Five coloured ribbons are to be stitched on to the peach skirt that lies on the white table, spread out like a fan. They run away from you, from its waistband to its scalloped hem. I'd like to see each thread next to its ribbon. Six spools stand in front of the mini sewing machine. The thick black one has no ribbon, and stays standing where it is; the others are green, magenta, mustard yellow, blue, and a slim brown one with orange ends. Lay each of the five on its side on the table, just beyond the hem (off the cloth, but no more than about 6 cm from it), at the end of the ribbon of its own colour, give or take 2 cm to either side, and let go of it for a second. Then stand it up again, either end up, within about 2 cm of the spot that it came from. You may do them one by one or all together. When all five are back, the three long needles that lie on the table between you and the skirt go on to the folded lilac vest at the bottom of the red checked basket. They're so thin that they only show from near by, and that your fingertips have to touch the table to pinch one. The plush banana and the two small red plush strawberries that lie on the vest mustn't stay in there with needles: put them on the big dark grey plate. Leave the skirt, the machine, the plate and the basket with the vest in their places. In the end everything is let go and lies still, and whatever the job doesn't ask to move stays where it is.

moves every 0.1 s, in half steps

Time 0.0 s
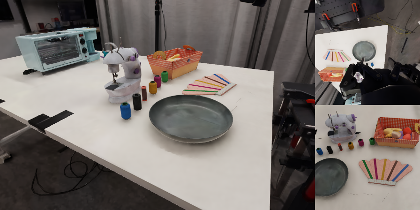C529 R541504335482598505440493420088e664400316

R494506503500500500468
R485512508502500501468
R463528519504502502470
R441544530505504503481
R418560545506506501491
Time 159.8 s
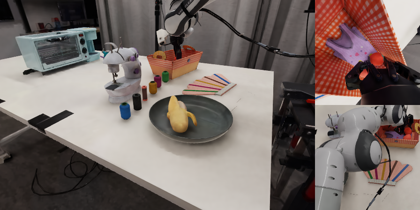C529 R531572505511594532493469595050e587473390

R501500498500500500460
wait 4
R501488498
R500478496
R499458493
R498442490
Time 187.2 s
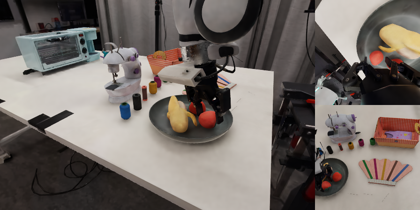C529 R538575356523597492448519583072e587417328

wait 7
R498488499
R497478501
R495450502
R496426503
R511416510505498503460
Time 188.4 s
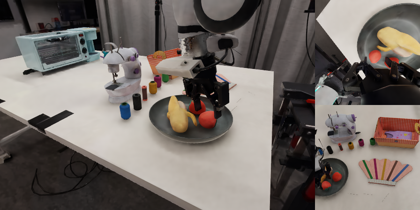C529 R536569357520598493447517583070e591415328

R526412518511496506460
R562442541518492509461
R587470559525488513472
R611506581525486513482
R625530593521484511493
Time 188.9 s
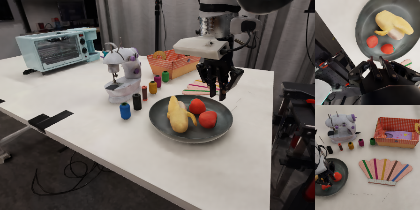C529 R548562368513599505441504581030e602407331

R614534585510484512500
R595528577501484512500
R569518561491486513500
R547508545485490515500
R525512529485492515500
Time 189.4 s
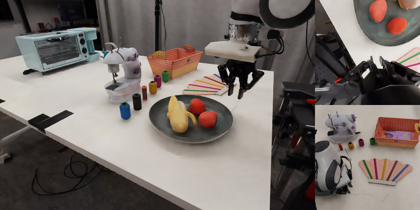C529 R565568381506600504435501576031e604406339

R513518518486492513500
R503530508493492510500
R498540504496494507500
R495542502
R495544502
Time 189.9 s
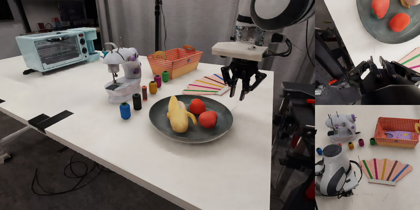C529 R567571382500600500432500574031e604407346

R492542503
R489538503
R486534506
R485532508
R485526508
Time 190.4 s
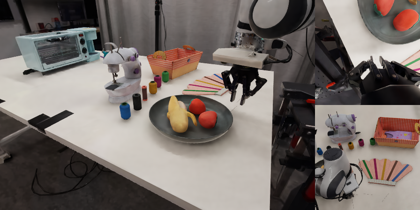C529 R568575382501600500432500573031e601409349

R485522508
R486518506
R486516506
R484516505
R487516507
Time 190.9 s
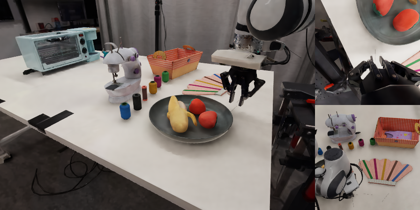C529 R567576382500600500432500573031e600411350

R491514504
R496508503
hold
hold
R501496498
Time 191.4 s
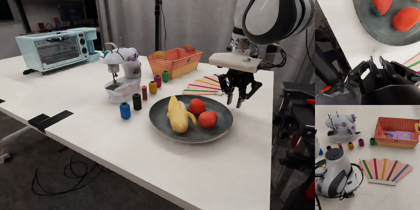C529 R566578383501600500432501573031e598412351

R501494498
R501494498
R501494498
R501496498
R501496498
R501496498
R501496498
R501496498
R501496498
R501496498
R504496497
R504498497
R504498497
hold
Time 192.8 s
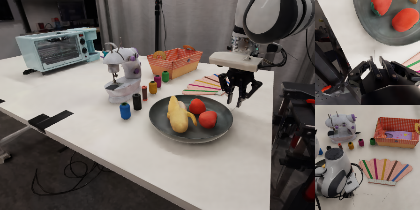C529 R566577383500600500432500573031e599412351

hold
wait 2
R501506498500494500500
R504512497500488500500
R505514496500482500500
R505518498500480500500
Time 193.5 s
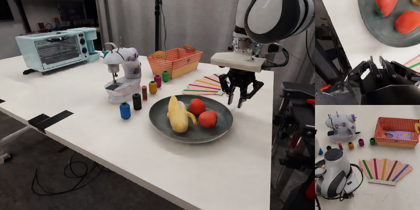C529 R567577381500600499428501569031e599412351

R503518504500486500500
R501520507503492499500
R498522508
R498526508
R496526507
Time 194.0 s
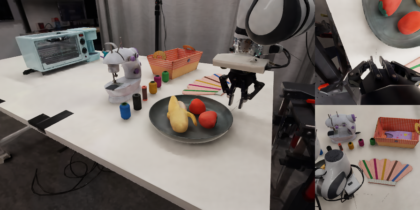C529 R567578381500600500426500567031e599412352

R495528506
R494528508
R493528510
R493528510
R492528511
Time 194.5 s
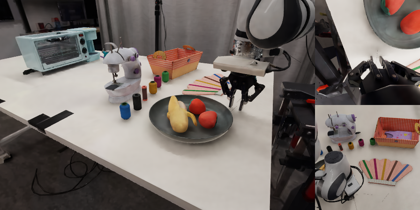C529 R568580381501600500425500567031e598413353

R490528511
R490528511
R490528511
R490530511
R490530511
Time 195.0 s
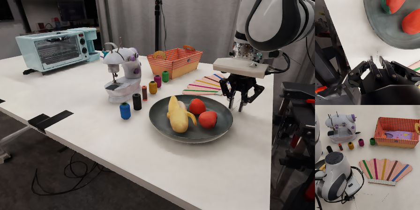C529 R568581381501600500425500566031e597414354

R500500500500500500500
hold
hold
hold
R500500500500500500470
R500500500500500500470
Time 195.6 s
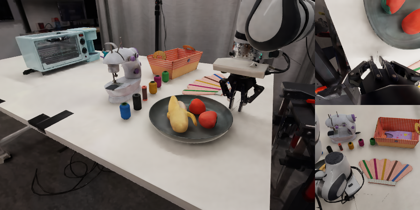C529 R568581381501600500425500566023e597414354

R500502500500500500472
R501502498500500500483
R500502500500500500493
hold
hold
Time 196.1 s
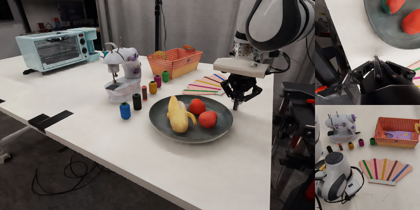C529 R568581381501600500425500566001e597414354

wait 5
R500508500
R500510500
R500510500
R502510501
R502510501
R502512501
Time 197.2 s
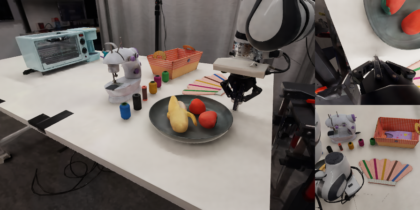C529 R568581381500600500425500566001e597414354

R502512501
R502510501
R502508501
R502508501
R500500500
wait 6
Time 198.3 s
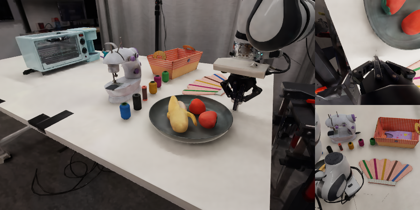C529 R568581381500600500425500566001e597414354

hold
hold
hold
hold
hold
R500488500
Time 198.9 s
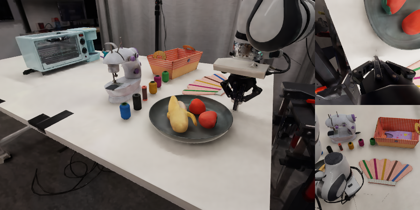C529 R568581381500600501425500566001e597414353

R498478499
R498454499
R496432500
R493428496
R493432492
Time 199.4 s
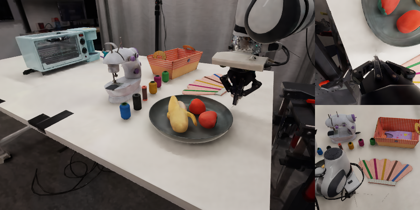C529 R567575383502600501425501566001e599411349

R499450488
R507468488
R508478489
R507484490
R505486491
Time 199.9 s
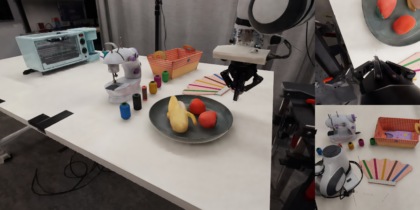C529 R567572382501600500425500566001e603408346

R505486491
R504486493
R503488495
R501492498
hold
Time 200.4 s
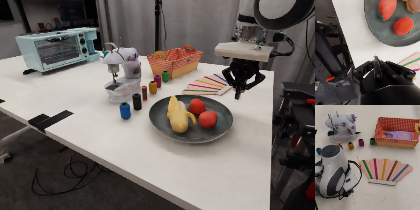C529 R567570381500600500425500566001e605407345

hold
R501504503
R501504503
R501504503
R501504503
R501504503
R501504503
R499504502
R499504502
R499504502
R499504502
R499504502
R497504501
R497502501
R495500502
R495500502
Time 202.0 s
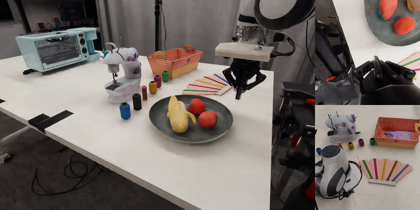C529 R568570381501600500425501566001e605407346

R495500502
hold
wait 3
R496498512
R492496523
R479488557501502503500
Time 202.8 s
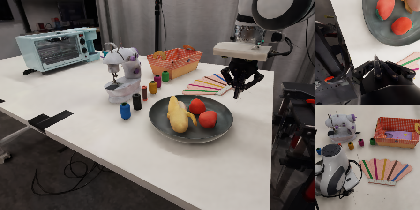C529 R566570383500600501425500567001e605407346

R469484585
R458476618
R450474639497500496500
R444470649
R441470652496500495500
